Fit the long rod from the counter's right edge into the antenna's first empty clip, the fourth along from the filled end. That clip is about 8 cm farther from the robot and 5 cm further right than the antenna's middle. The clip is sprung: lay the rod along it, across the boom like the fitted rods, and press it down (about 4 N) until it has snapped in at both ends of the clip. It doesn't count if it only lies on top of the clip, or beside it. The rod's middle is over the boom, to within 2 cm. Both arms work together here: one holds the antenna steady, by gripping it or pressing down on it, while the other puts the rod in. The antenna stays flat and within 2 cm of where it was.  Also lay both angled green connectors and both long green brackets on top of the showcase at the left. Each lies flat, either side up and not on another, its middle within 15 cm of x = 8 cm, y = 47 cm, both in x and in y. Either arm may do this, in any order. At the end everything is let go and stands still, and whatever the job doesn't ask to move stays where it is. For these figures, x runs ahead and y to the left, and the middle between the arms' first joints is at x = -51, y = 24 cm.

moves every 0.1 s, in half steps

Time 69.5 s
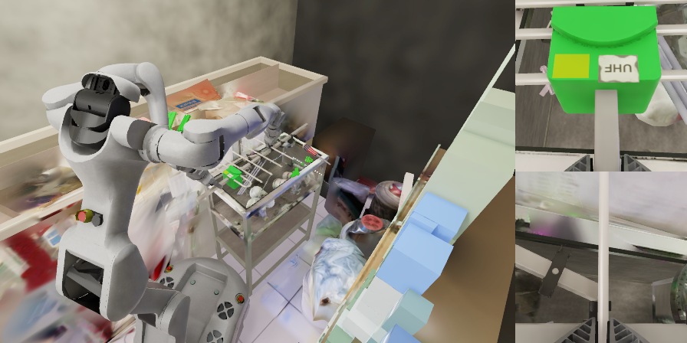C541 R518726567500588548563463568007e498625447 L450737494537585538572499431020e401589489

hold
hold
R500498500501500502514
R499496498501500502506
R497490499501500502505
R494488496
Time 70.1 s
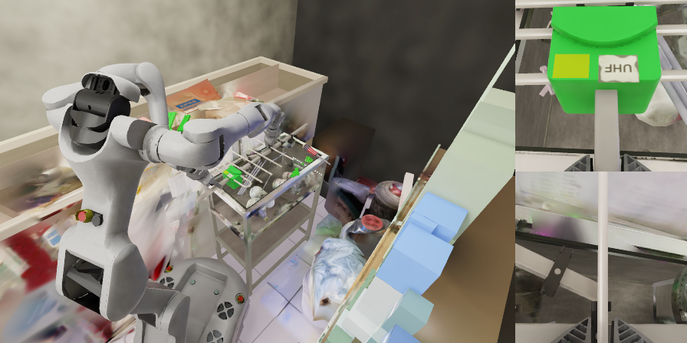C541 R518726567499588548563463568013e499623447 L450737494537585538572499431020e401589489

R498484496
R498482496
R500486500500500500487
R503492501500500500487
hold
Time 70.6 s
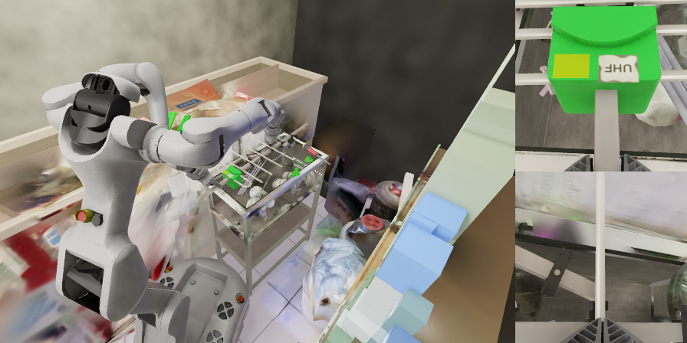C541 R518724566500587548563463568000e502619447 L450737494537585538572499431020e401589489

hold
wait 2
R498502501
R499504503
R496510502
R494512500
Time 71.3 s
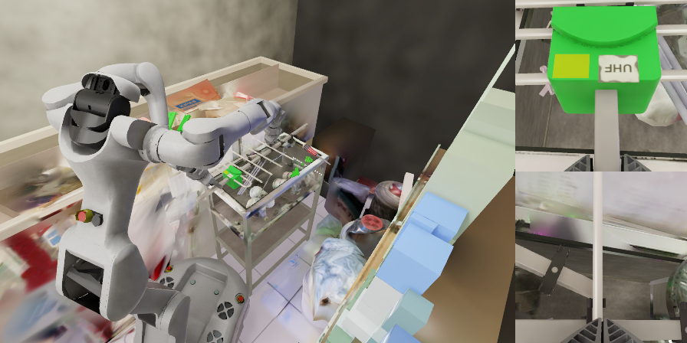C541 R519724566500588548563463568000e501620447 L450737494537585538572499431020e401589489

R493512499
R494510500
R494508500
R494506500
R494504500
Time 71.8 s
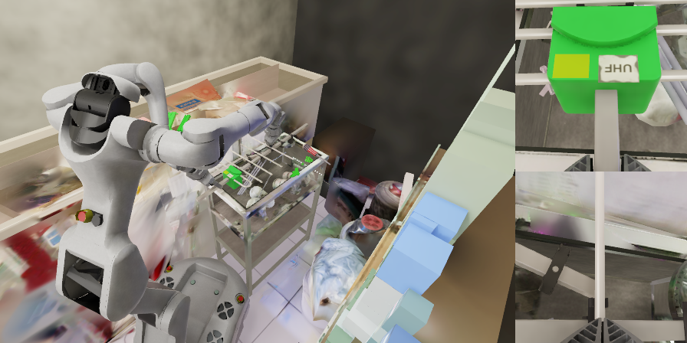C541 R519725567500588548563463568000e500622447 L450737494537585538572499431020e401589489

R494504500
R493506499
R493506499
R493504499
R493504499
R492492492
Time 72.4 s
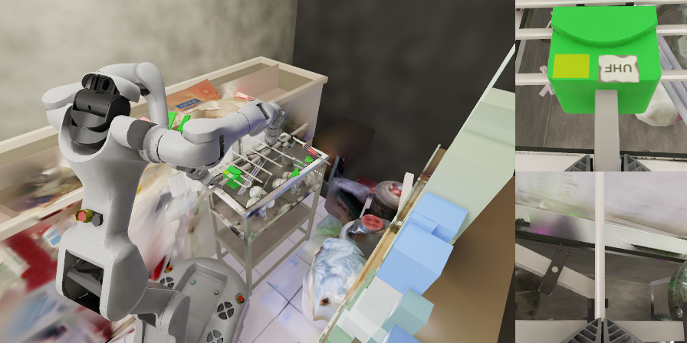C541 R518725566500587548563463568000e501620446 L450737494537585538572499431020e401589489

R493478483
R506466474501506502540
R515458472503512503540
R524470464503524507538
R531484459505534511515
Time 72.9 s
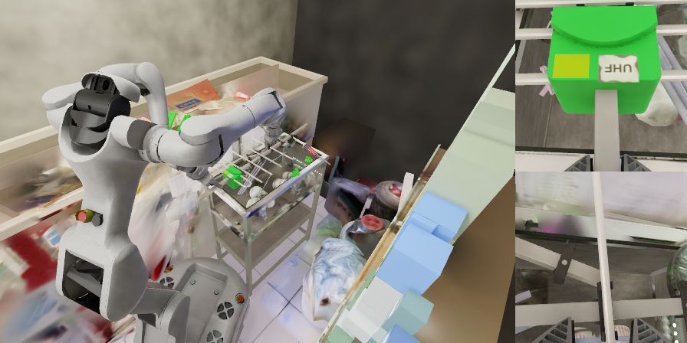C541 R519720559502587550572464560044e512608441 L450737494537585538572499431020e401589489

R539492452503542514507
R542496444504548516500
R543496441505552517500e546506442
R541500438505552517500e542514439
R546510429503552518500
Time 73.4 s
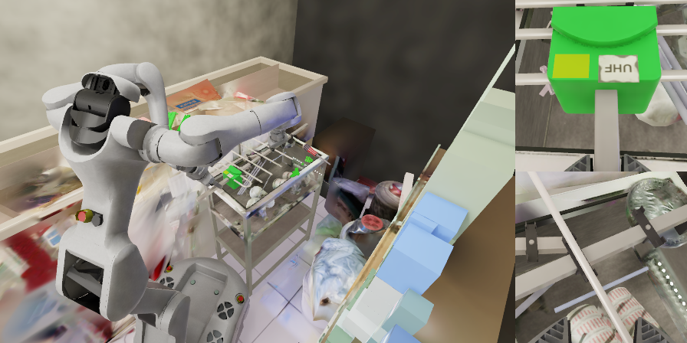C541 R529718547511585551594475522047e522607429 L450737494537585538572499431020e401589489

R545510430503550518500
R542504435505550517500
R542504435505552517500
R537502444505548517500
R537502448506546515500
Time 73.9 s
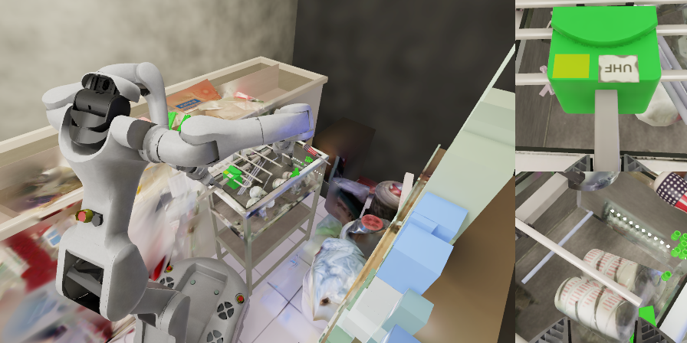C541 R538719531520586548597490479047e528610416 L450737494537585538572499431020e401589489

R526500463505532511500e512522461
R516500476503520507500e506520472
R507508480500510504500
R502508488
hold
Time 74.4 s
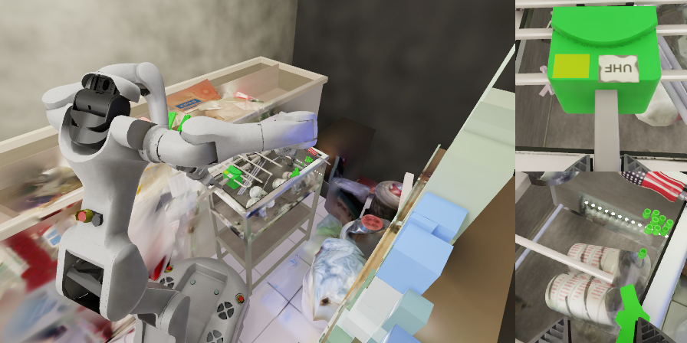C541 R542719527522586547594494466047e529613411 L450737494537585538572499431020e401589489

hold
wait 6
R506510500500504500500 L500500500500500500520
R513520499501508502500 L500500500500500500520
R526536500502514504500 L500500500500500500516
R534546499500518506500
